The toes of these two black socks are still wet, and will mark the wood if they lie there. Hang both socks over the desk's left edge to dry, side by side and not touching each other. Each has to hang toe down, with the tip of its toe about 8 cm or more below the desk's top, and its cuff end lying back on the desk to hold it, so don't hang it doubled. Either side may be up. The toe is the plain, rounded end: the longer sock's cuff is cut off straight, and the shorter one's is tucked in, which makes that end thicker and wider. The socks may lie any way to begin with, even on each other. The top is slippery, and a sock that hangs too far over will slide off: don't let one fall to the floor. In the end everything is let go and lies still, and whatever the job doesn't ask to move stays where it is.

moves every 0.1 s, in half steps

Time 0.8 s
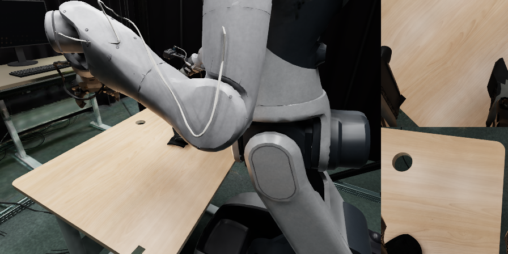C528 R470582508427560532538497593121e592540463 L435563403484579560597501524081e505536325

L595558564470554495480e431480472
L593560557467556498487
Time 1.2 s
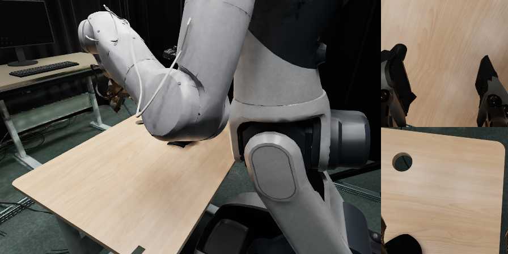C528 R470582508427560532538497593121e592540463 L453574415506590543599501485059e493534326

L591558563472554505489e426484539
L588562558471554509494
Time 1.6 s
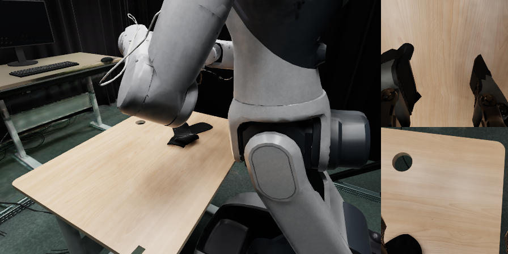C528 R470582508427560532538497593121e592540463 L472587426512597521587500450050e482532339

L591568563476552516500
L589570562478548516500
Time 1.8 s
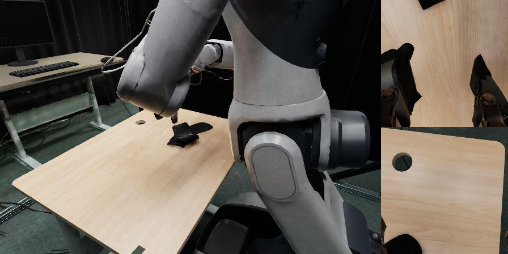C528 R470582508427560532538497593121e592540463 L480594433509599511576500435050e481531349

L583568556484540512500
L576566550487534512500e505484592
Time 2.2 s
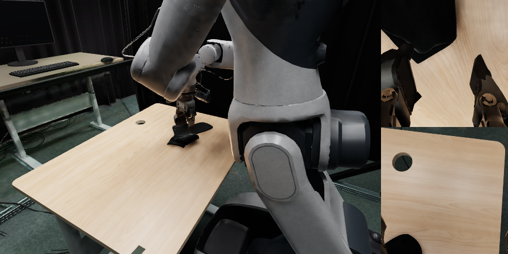C528 R470582508427560532538497593121e592540463 L495607442503600502561500421050e483529366

L531546522495510506500
L530540518
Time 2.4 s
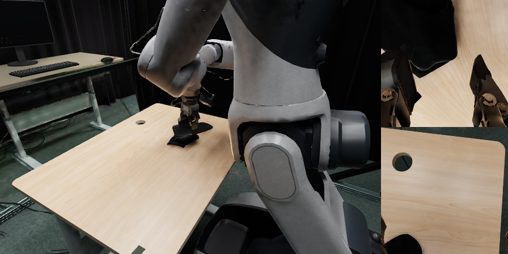C528 R470582508427560532538497593121e592540463 L498611445502600500559499419050e485528370

L513522509e497488521
L506508502e488490511
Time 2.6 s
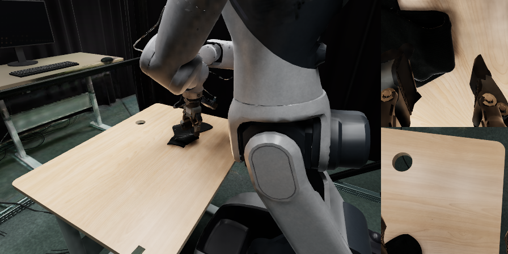C528 R470582508427560532538497593121e592540463 L499613445502600500559499419050e486528372

L494500500
hold
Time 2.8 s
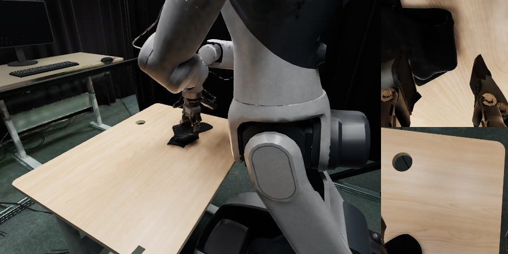C528 R470582508427560532538497593121e592540463 L499613445502600500559499419050e485527373

hold
hold
L499524502
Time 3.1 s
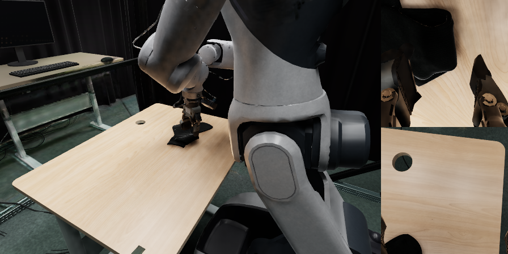C528 R470582508427560532538497593121e592540463 L499614445502600500559499419050e485527373

L499548502
L497546497
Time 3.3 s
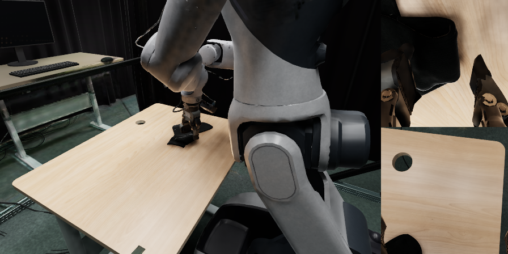C528 R470582508427560532538497593121e592540463 L499618446502600501559499419050e486527374

L500532497
L501514498500500500460
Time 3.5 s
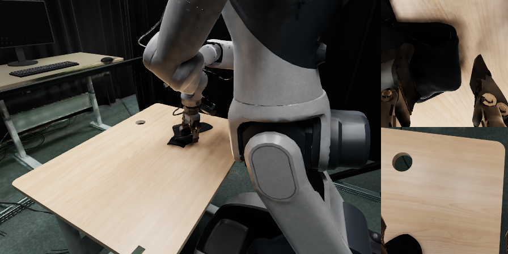C528 R470582508427560532538497593121e592540463 L499621446501600500559499419050e487527376

L501504498500500500460e495496503
L501502498500500500462
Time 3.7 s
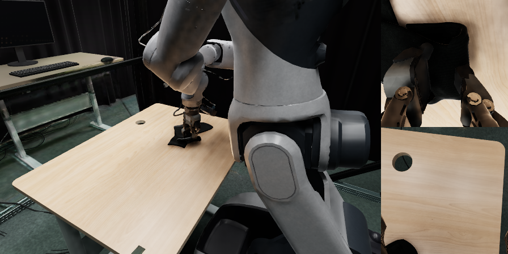C528 R470582508427560532538497593121e592540463 L499622446502600500559499419014e487527376

L497502500500500500481
L497500500500500500492
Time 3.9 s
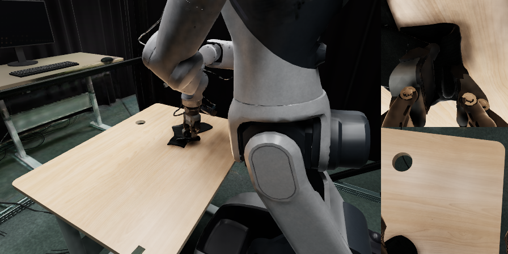C528 R470582508427560532538497593121e592540463 L499622446502600500559499419009e487526376

L497500497499500502492
L498500499500500500492
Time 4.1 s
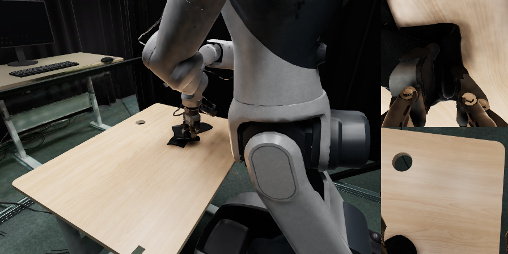C528 R470582508427560532538497593121e592540463 L499622445501600500559499419009e486526376

L495456493
L491410487
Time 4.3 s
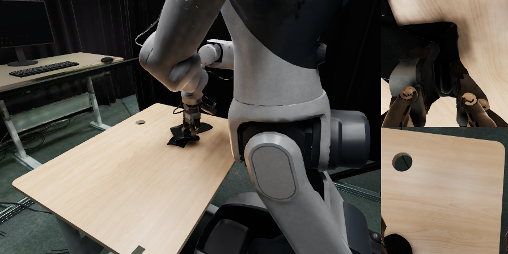C528 R470582508427560532538497593121e592540463 L499616444501600499559499419009e485527373

L493432496
L497476503
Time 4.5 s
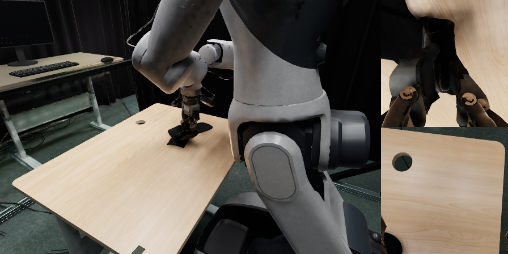C528 R470582508427560532538497593121e592540463 L498610444502600501559500419009e482527371

hold
hold
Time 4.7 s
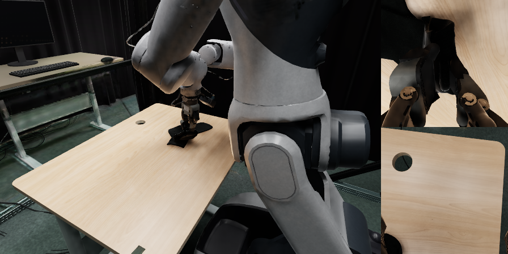C528 R470582508427560532538497593121e592540463 L498610444502600501559500419009e482527371

hold
hold
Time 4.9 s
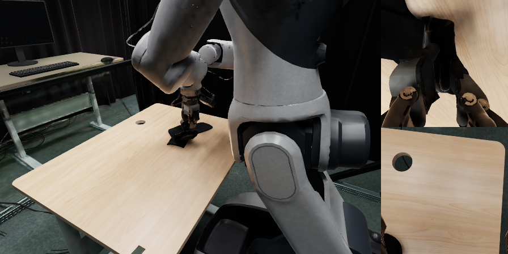C528 R470582508427560532538497593121e592540463 L498610444502600501559500419009e482527370

L471476478
L440450459
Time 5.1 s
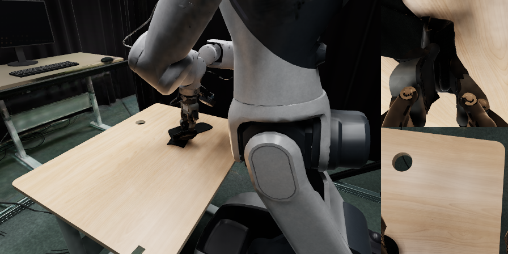C528 R470582508427560532538497593121e592540463 L495608441502600500558498419009e479527367

L417430444500480503492
L416420435502462501492e422466422
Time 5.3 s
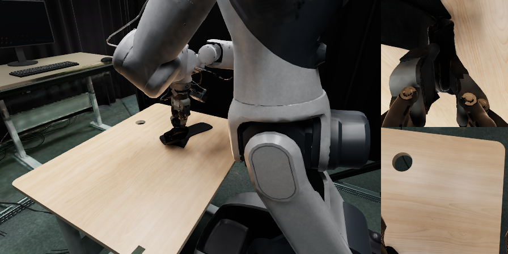C528 R470582508427560532538497593121e592540463 L487600434502600500566498425009e473525360

L422420425503452500492e424458413
L415422418502452504492
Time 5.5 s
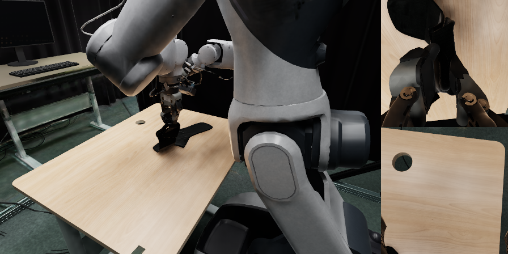C528 R470582508427560532538497593121e592540463 L479593426502600500579499438009e465520351

L426426412500446503492
L427428410500442503492e438426407
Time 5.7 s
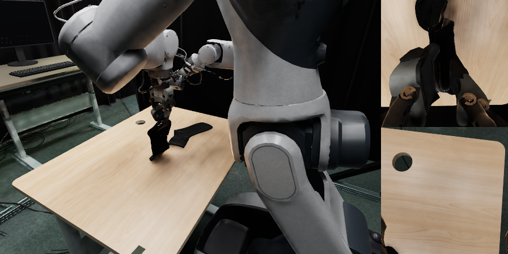C528 R470582508427560532538497593121e592540463 L473585417502600501590498456009e460515341

L428436406500442503492
L434444406500442503492
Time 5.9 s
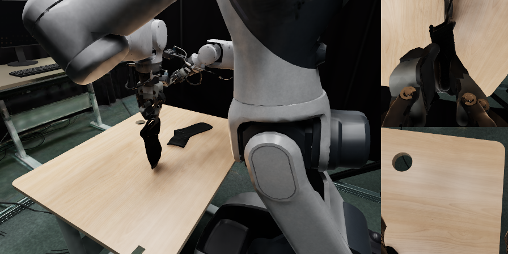C528 R470582508427560532538497593121e592540463 L466579408501600501597499476009e456509331

L441452404500440500492
L443460403500440500492e500436399
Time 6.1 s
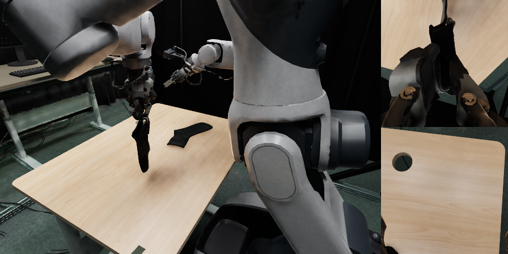C528 R470582508427560532538497593121e592540463 L461575398502600501600498499009e456504321

L445470399502440501492e507430400
L443474395500442503492
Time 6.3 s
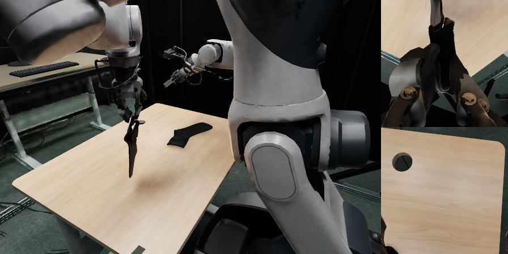C528 R470582508427560532538497593121e592540463 L457572391501600502599499515009e457498313

L448480392499440502492
L451486391499438502492
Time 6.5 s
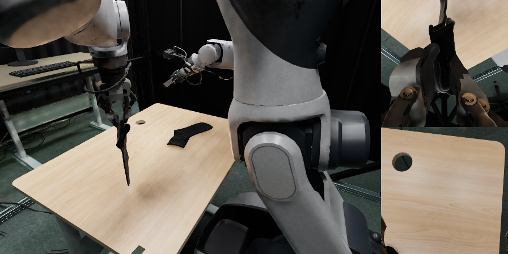C528 R470582508427560532538497593121e592540463 L451570381501600502593499536009e460492304

L452492387499440502492
L452496382499440502492
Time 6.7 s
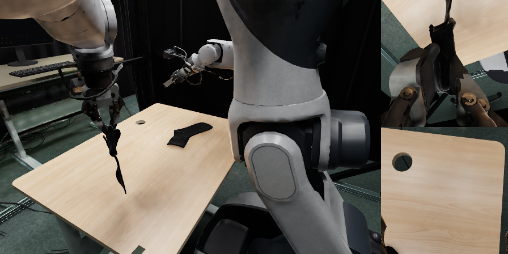C528 R470582508427560532538497593121e592540463 L446569367500600502580499560009e465484294

L451502376499438502492
L451508370497438500492
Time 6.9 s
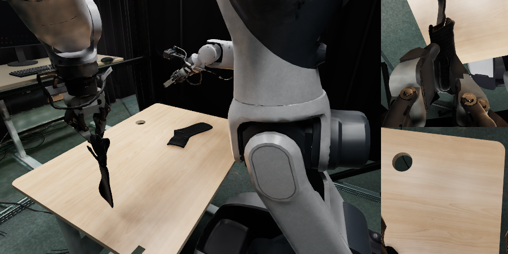C528 R470582508427560532538497593121e592540463 L441570355500600502565498576009e470476288

L455520366497442500492
L456528367497446500492
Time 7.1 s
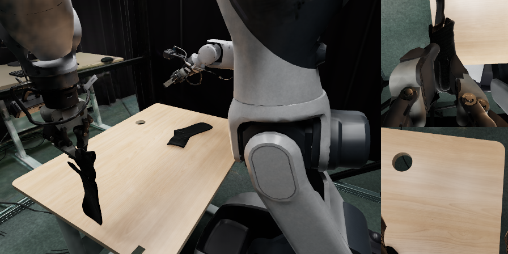C528 R470582508427560532538497593121e592540463 L436572343499600503548498588009e474470285

L469564386497452500492
L479594408497456500492
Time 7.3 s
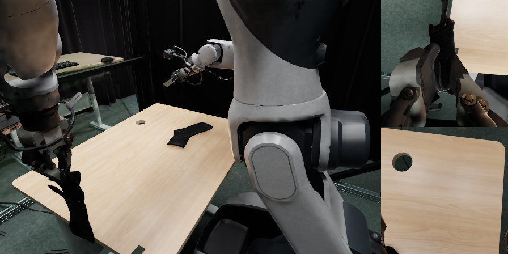C528 R470582508427560532538497593121e592540463 L432578333498600502533499594009e475469284

L504620456497474497492
L511632496497492497492
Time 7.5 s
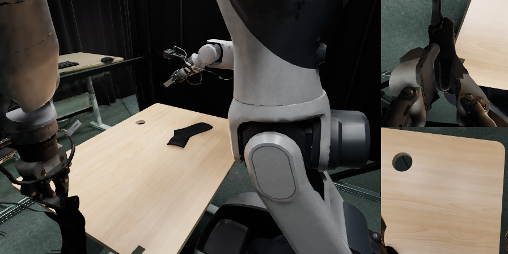C528 R470582508427560532538497593121e592540463 L432591329498600501526500597009e473475286

L524628542
L527618560
